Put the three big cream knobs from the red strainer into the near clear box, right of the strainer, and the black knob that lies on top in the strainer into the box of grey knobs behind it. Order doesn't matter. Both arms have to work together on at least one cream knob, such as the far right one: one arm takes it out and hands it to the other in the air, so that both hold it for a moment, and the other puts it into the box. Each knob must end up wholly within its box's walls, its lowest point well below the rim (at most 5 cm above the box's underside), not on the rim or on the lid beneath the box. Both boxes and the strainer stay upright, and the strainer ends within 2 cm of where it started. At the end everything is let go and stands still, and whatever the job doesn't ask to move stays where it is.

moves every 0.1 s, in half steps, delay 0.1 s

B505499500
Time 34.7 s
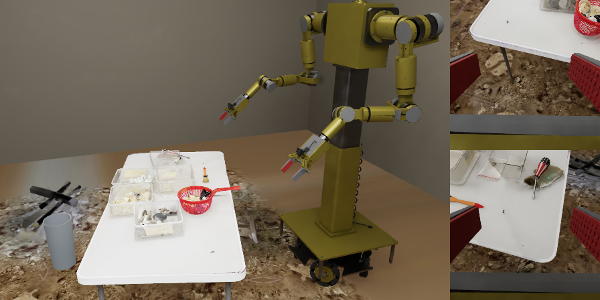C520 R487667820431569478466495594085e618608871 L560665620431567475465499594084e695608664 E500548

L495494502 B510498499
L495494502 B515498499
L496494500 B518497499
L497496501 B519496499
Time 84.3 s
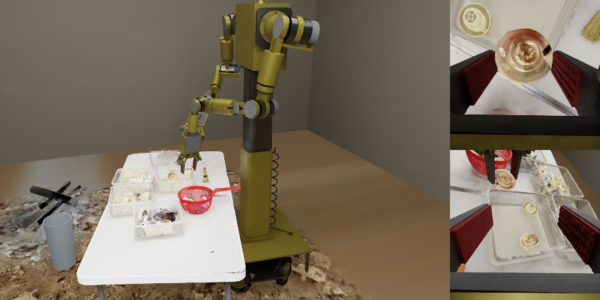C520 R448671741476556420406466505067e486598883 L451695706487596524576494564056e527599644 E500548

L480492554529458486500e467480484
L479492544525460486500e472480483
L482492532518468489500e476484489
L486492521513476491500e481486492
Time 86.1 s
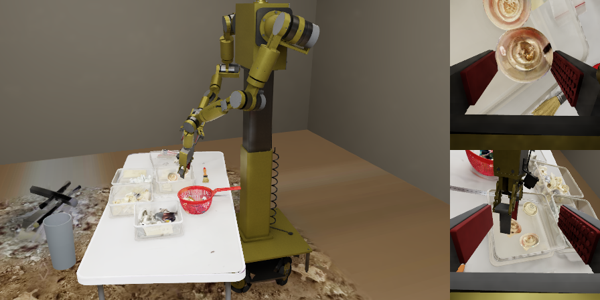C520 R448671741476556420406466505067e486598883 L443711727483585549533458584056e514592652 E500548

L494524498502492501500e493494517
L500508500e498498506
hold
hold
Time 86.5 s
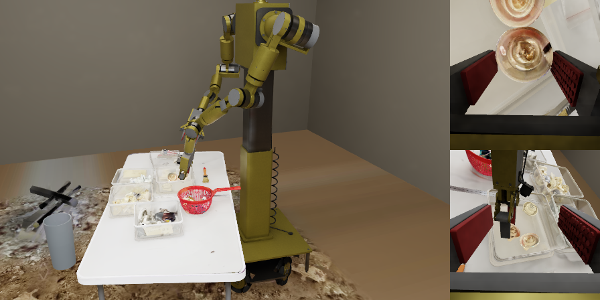C520 R448671741476556420406466505067e486598883 L443714727481585549531457585056e513591655 E500548

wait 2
L500498500500500500514
L500496500500498500510
L500496500500500500508
Le509506505
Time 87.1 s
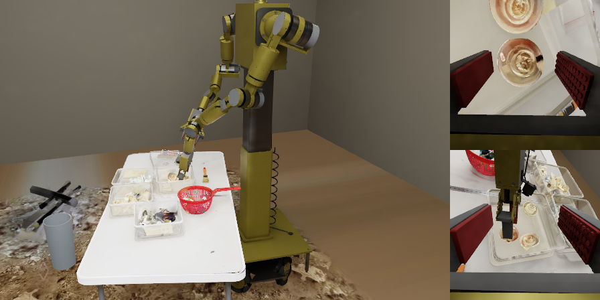C520 R448671741476556420406466505067e486598883 L442713727480585550530457585064e513591655 E500548

Le509506505
hold
hold
hold
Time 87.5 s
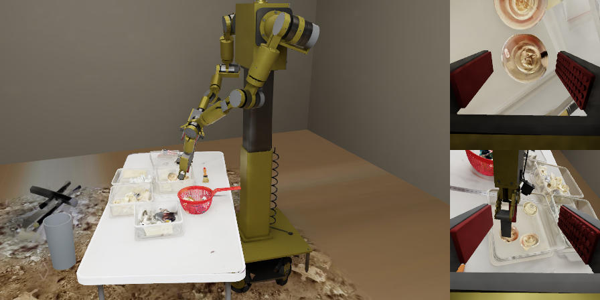C520 R448671741476556420406466505067e486598883 L442713726481585549530457585064e514592654 E500548

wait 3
Le506504495
L502494494499502502500e514510487
L505488489499504504500e525518472
L510484480498506506500e534524462
L509474476496506507500e542526456
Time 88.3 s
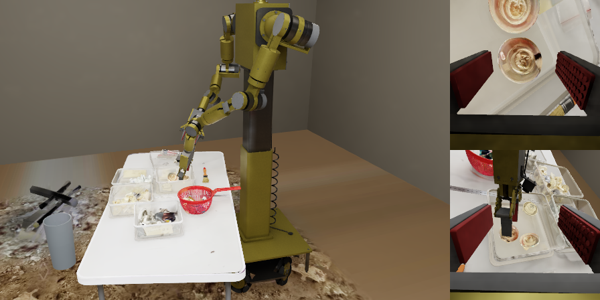C520 R448671741476556420406466505067e486598883 L443710725480585550534459584064e518595650 E500548

L507468469495506509500e547526453
L509466457493506510500e552524451
L507460456492502512500e551520453
L505460454492502512500e549516454
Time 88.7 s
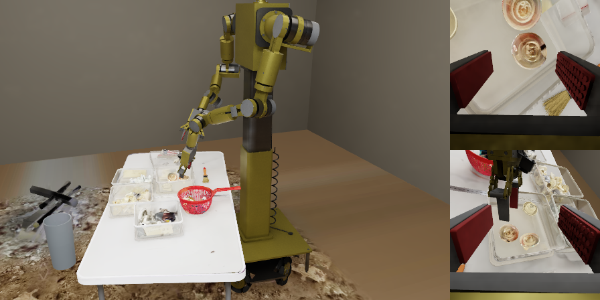C520 R448671741476556420406466505067e486598883 L444702717475585546540466585064e528600641 E500548

L506462460495502511500e540512464
L504470466496498507500e531508472
L502482478497498503500e517504484
L501494490e506502495
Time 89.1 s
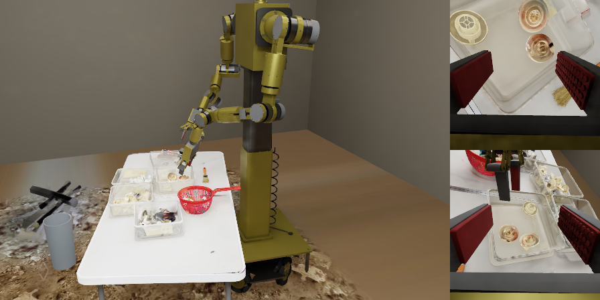C520 R448671741476556420406466505067e486598883 L445696710471585543542471586064e535602635 E500548

hold
hold
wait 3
L500500492499502504500e509502497
L505504470499504510500e537510488
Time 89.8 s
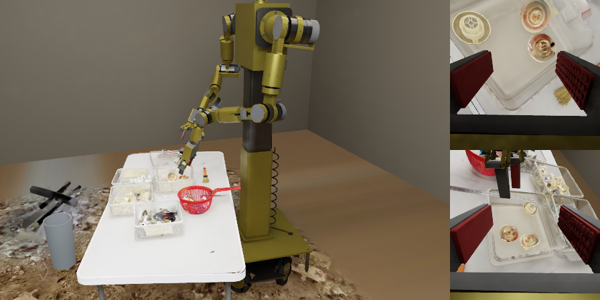C520 R448671741476556420406466505067e486598883 L446696709470585542543472586064e539602633 E500548

L512508437496506520500e573516478
L518510403492508529500e603516468
L527506370484510533500e621510462
L535498352476510533500e626500461
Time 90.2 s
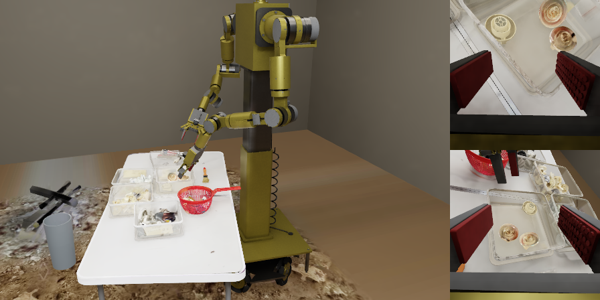C520 R448671742475556421406466506067e486598883 L448697690455580540554488583064e555604628 E500548

L538488347471512535500e623488463
L539480364468514530500e607482468
L534478391473512521500e580480475
L521484435484506512500e546486486
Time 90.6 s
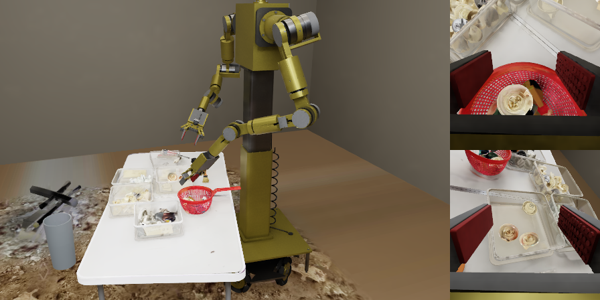C520 R448671742476556421406466505067e486598883 L454692661441575528561520577064e576602621 E500548

L509494478494502505500e518494495
L503500497
hold
hold
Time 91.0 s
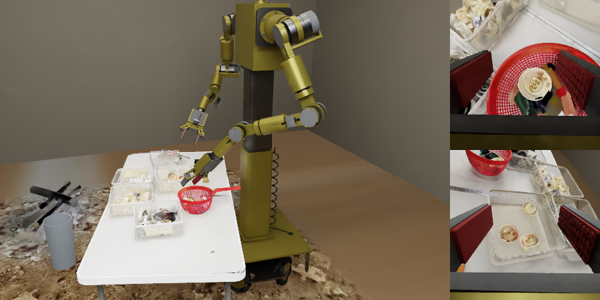C520 R448671741476556420406466505067e486598883 L455691657439575526561523576064e581601621 E500548

hold
L500512500e496502505
L498542501e486508513
L498572501e476512518
L499582502e470512523
L501576502e471512521
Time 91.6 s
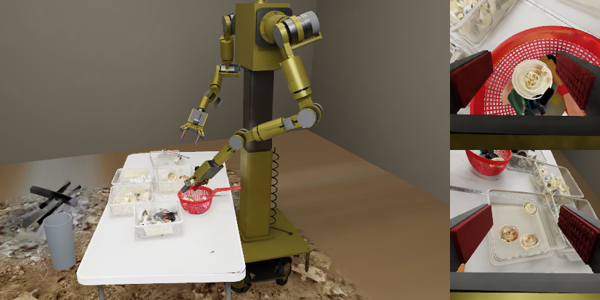C520 R448671741476556420406466505067e486598883 L456704657439575526561524576064e578603623 E500548

L501550502e479508515
L502518501e492502506
hold
hold
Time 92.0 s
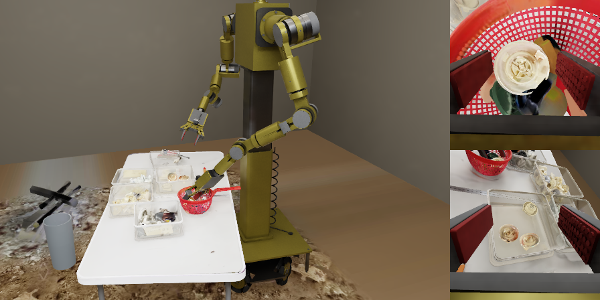C520 R448671741476556420406466505067e486598883 L456711657439575526561523576064e575604625 E500548

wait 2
L499504498e496500501
L495514494e487502500
L493514494e485502500
L495506496e492500500
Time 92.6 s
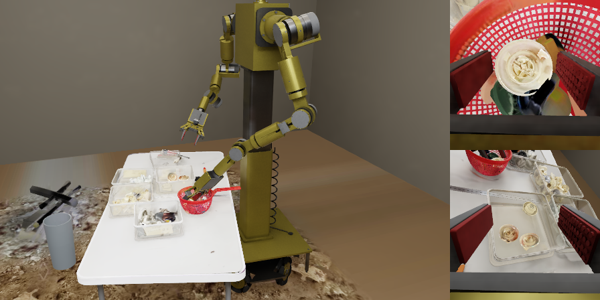C520 R448671741476556420406466505067e486598883 L455713656439575526561523576064e574604625 E500548

hold
hold
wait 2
L500504500500500500495
L502506501500500500495
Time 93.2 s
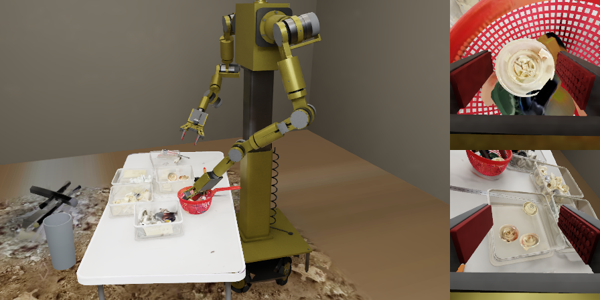C520 R448671741476556420406466505067e486598883 L455713656438574526560524576064e573604625 E500548

L501504498500500500495
L501506498500500500492
L502506499498500499495
L500502500498500499492
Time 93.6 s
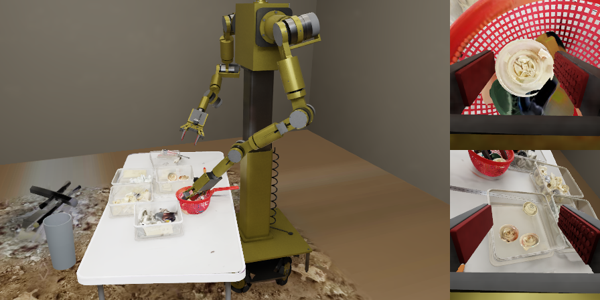C520 R448671741476556420406466505067e485598883 L453713656438574526560524577057e572604625 E500548

L502502501500500500492
L502500501500502500495
L502500499500502500492
L502498499500500500495
